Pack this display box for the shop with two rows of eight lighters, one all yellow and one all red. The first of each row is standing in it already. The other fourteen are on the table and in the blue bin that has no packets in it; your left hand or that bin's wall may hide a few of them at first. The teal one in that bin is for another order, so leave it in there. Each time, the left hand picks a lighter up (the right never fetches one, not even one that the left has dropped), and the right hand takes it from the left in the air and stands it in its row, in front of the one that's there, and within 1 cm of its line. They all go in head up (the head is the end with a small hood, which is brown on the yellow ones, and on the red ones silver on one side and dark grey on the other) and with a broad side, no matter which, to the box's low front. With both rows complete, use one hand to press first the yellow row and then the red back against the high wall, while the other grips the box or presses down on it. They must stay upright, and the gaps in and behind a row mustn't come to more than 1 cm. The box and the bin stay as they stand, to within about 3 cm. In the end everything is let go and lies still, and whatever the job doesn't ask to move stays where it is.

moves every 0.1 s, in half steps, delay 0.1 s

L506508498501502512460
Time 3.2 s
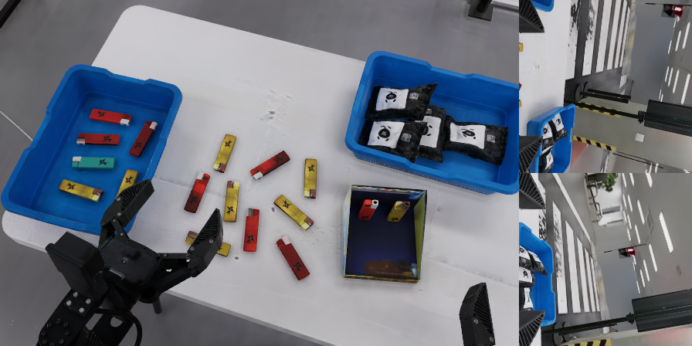C564 R578653292501498600598518499108e551639148 L477659322547514587588484455108e433636183

L514514495503506522460
L527524490504512540460e425484522
L533534490507514554460e400480538
L545540483508518564465
L547544483508518568475
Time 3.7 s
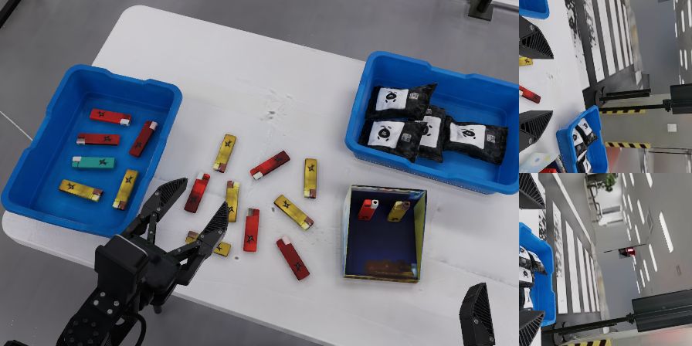C564 R578653292501498600598518499108e551639148 L481666320546527585584517449056e422634188

L549538485506522566487e436504574
L551536485504526564495e442514596
L551532485502532560500
L551534485495536558500
L549534487493538558500
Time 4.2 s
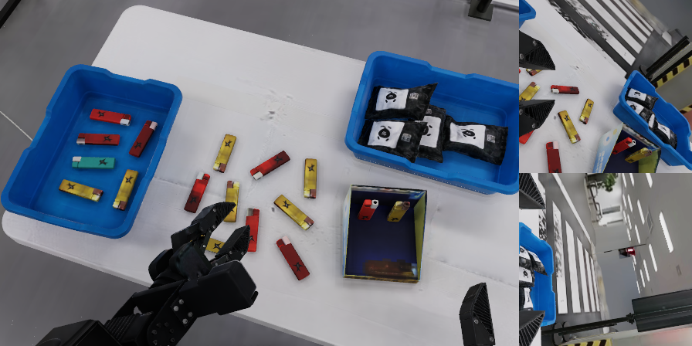C564 R578653292501498600598518499108e551639148 L491678316539553575545560434037e409636211

L551530489491540557500
L549534489489542557500
L548534493489544557500
L544534495485548551500
L540532498483550545500e537482590
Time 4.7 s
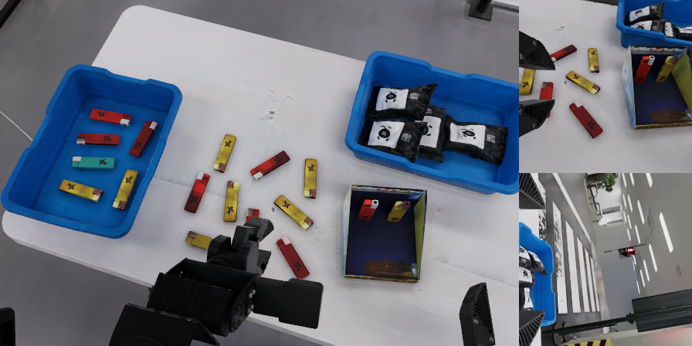C564 R578653292501498600598518499108e551639148 L502689311529580553484558420037e412638254

L532532500478552541500e532482564
L532536498472552538500
L532530502472550536500
L534530502470550536500
L528532502474544532500
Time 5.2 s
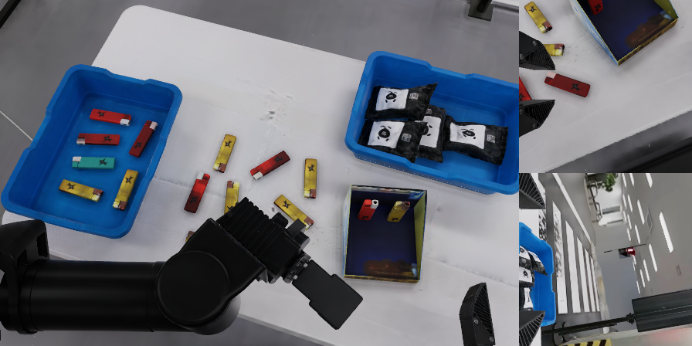C564 R578653292501498600598518499108e551639148 L512700307511598514426517435037e423632275

L524532507479538525500
L514530501487524517500
L508524504493512510500
L502514500496506506500
hold
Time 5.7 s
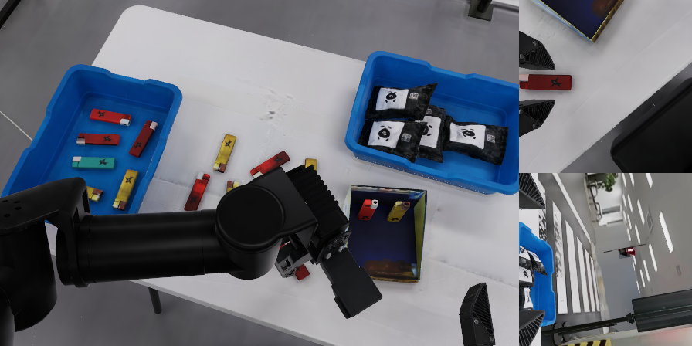C564 R578653292501498600598518499108e551639148 L516706307499600502414500450037e434631283

hold
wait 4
L500506500
L500512500
L502510500
L502512500
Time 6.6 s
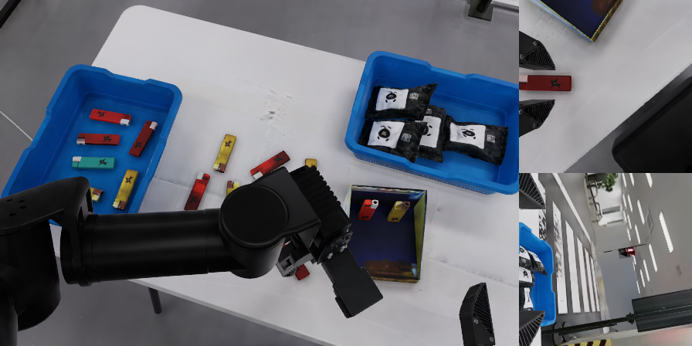C564 R578653292501498600598518499108e551639148 L516708308498600502413500450037e435631283

L502514500
L500514498
L502514498e500494506
L502514500e502494506
L500510504
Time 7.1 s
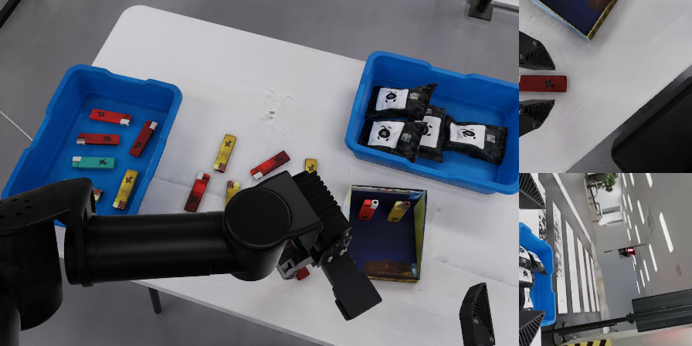C564 R578653292501498600598518499108e551639148 L516711307499600502413500450037e436631283

L502510502
L502514500
L502512500
L500512498
L502514498
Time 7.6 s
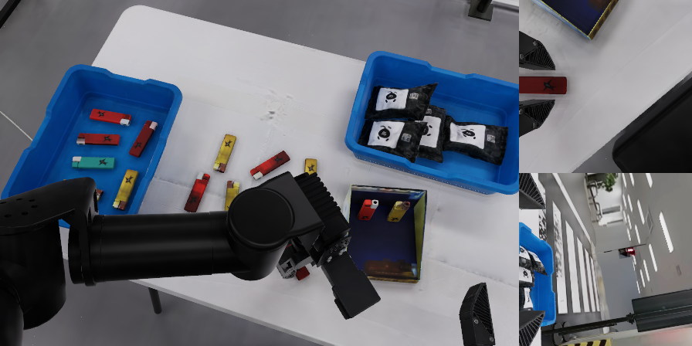C564 R578653292501498600598518499108e551639148 L516713308498600502413500450037e437631283

L500514496
L500514496
L502514498
L502512498
L500514498
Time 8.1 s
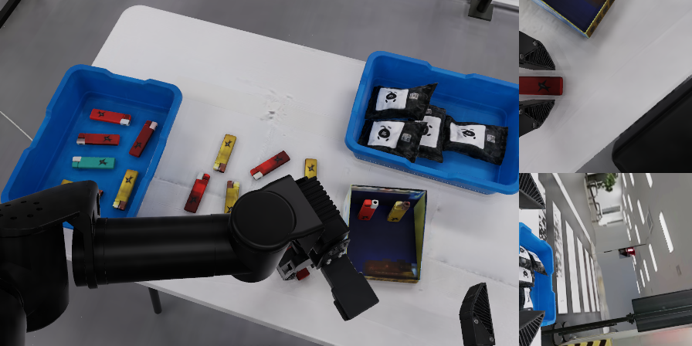C564 R578653292501498600598518499108e551639148 L516716308498600502413500450037e438632283

L500516498
L500512496
L500508496
L500508498
L500510498
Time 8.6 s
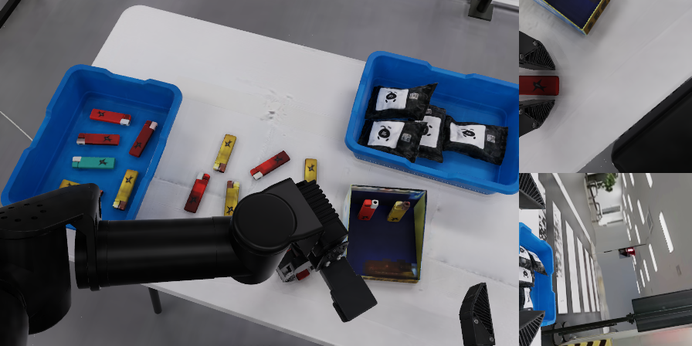C564 R578653292501498600598518499108e551639148 L516719308498600502413500450037e438633282

L500500500
L500500500
L500498500
hold
R500500500500500500460 L500496496
R500500500500500500460 L500494492
R500500500500500500460e530498492 L500496494500500500475
